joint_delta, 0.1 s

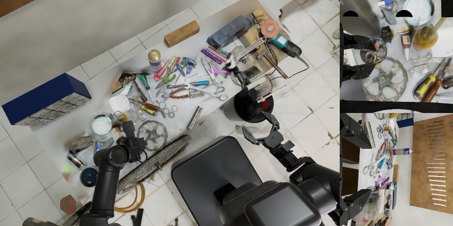R joints 74 -10 -6 -145 -7 -9 3, 268 -241 155, 95 13 -28, 15 -99 3, 108. L joints -94 59 -107 -91 137 66 51, 416 306 63, 0 9 -100, -28 -96 -9, 37. Camera 397 134 1110, 8 -5 -100, -49 -87 0

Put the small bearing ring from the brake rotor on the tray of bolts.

L510503499498487490491495
